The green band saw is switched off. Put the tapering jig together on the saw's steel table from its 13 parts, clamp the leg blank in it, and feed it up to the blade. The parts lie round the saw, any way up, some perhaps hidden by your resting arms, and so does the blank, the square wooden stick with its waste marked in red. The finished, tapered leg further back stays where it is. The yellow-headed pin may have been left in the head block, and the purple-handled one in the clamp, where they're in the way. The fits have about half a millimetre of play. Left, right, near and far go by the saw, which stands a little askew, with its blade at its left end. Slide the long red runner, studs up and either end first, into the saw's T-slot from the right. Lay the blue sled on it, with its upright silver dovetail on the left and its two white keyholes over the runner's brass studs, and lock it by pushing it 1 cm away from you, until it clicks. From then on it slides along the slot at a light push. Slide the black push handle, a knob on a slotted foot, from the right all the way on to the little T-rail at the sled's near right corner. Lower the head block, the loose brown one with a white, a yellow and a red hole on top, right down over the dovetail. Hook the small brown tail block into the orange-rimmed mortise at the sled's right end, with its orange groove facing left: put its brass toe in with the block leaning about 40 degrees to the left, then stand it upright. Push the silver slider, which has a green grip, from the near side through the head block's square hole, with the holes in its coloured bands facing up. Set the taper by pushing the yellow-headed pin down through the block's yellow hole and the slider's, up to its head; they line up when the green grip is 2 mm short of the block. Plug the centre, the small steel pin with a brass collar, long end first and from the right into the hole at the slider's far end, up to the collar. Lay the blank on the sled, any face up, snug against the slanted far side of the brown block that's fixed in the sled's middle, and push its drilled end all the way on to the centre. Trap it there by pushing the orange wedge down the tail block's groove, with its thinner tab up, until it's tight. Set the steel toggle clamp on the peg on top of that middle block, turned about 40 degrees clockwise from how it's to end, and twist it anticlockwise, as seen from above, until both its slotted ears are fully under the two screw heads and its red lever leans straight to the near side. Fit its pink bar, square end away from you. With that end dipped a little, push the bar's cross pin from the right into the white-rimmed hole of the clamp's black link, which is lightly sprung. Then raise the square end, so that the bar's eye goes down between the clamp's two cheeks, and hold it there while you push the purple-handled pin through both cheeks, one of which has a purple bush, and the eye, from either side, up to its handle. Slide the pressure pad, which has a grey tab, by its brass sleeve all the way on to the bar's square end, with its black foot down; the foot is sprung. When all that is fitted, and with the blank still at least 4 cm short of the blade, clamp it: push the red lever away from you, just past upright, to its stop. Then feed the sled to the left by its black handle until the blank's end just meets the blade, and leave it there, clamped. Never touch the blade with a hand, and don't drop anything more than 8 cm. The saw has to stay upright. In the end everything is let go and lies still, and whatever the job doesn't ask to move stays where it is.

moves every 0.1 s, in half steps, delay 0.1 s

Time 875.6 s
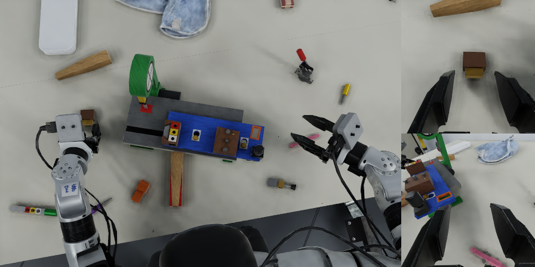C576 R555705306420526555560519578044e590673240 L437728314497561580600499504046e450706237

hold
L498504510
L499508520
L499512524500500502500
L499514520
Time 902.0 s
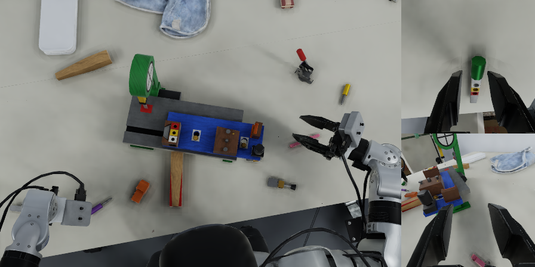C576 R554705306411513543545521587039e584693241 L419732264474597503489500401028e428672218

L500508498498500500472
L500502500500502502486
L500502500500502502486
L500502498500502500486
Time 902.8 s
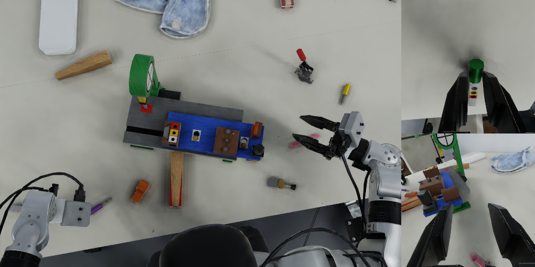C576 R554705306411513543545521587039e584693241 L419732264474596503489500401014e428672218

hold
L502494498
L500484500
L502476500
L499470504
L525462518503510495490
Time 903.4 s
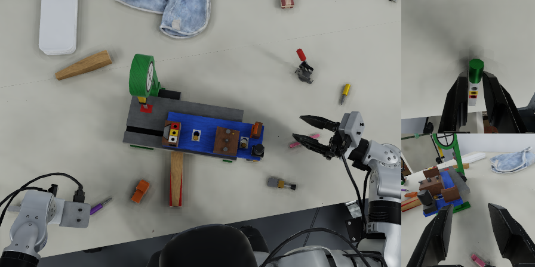C576 R554705306411513543545521587039e584693241 L419729263474596502489499401014e428670218

L546456531505520489490
L581450543506540481490
L600448545509552477490
L618450541509566477490e499500524
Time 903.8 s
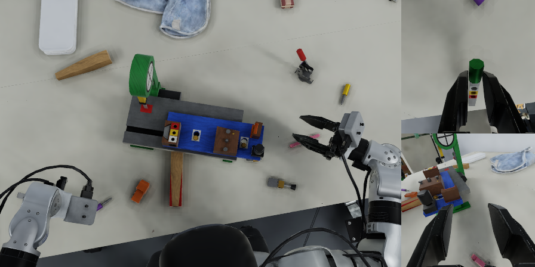C576 R554705306411513543545521587039e584693241 L431721270484598510469504405014e428669220

L620450533508570481490
L615458516505574487490
L611464507504574491490
L603464499507576497490
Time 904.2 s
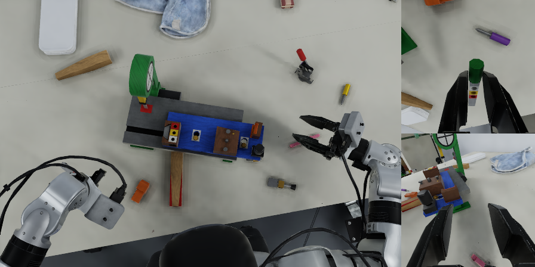C576 R554705306411513543545521587039e584693241 L451713275500598520432514428014e429671227

L597466495506576501490e507496549
L587474487505574507490e509490549
L583484480504574511490
L577500476501574515490
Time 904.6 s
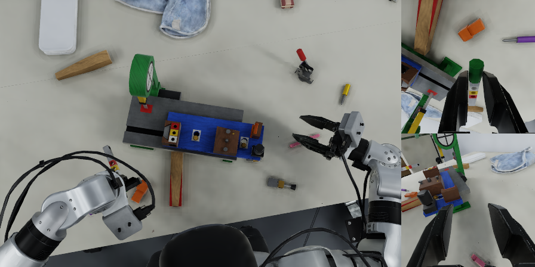C576 R554705306411513543545521587039e584693241 L468707275507597524407514467014e431671236

L572502481504572519490
L562516487503562523490
L557530494505552524490
L543534501504534517490
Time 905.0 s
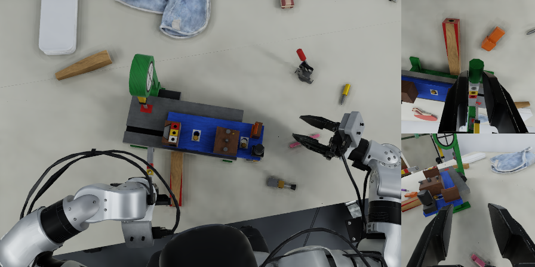C576 R554705306411513543545521587039e584693241 L481708273506597525400504508014e435670246

L532530505504520511490
L517516508503508505490e514490520
L506504508e506484510
L501500504
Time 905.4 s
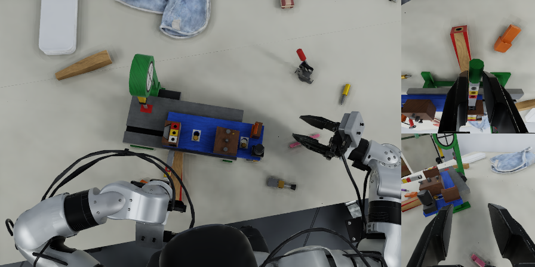C576 R554705306411513543545521587039e584693241 L484712273504596527402499518014e439671252

hold
L502498502
L502496502
L502496502
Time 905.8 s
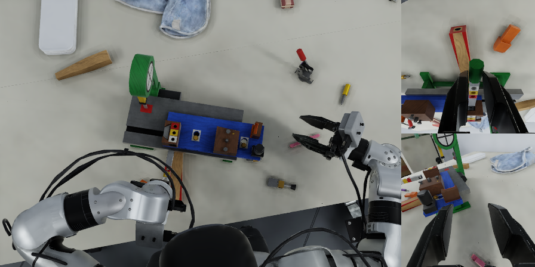C576 R554705306411513543545521587039e584693241 L485712273504596526402499517014e438670252

L502498502
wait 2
L502500502
L503498507500498500490
L502498509
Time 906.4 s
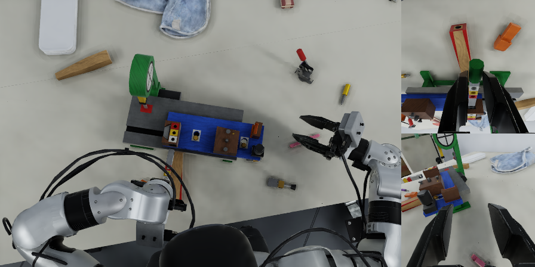C576 R554705306411513543545521587039e584693241 L485711274504596527402499517014e439669252

L502498509500496498490e502474502
L502500509e502468500
L500502508
L501508506
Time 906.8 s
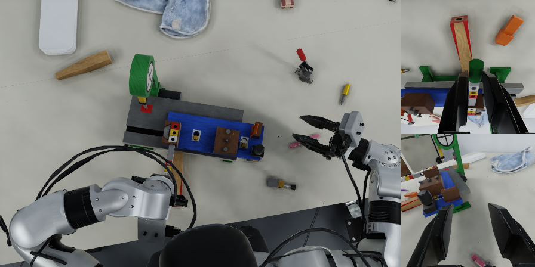C576 R554705306411513543545521587039e584693241 L485711275504596527401499516014e439665253

L501504513
L501500513e507476506
L501500515e507470504
L501502506
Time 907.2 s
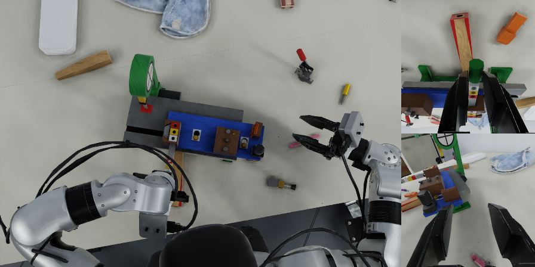C576 R554705306411513543545521587039e584693241 L486711277504596528401499516014e440664254

L500504502
hold
hold
hold
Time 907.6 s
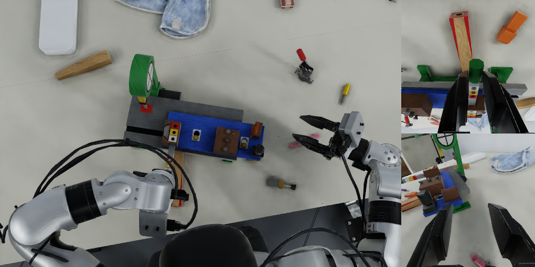C576 R554705306411513543545521587039e584693241 L486711278504596526401500515014e441662254

L502498509500500500507
L503498515
L502500517
L501500513
L503500513e507484504
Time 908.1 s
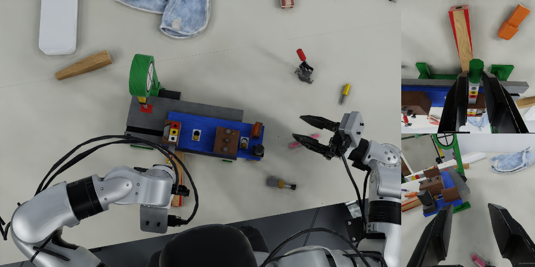C576 R554705306411513543545521587039e584693241 L486711280504596526401500515015e442661255

L503500515e509482506
L503502515
L500504508
L501500504
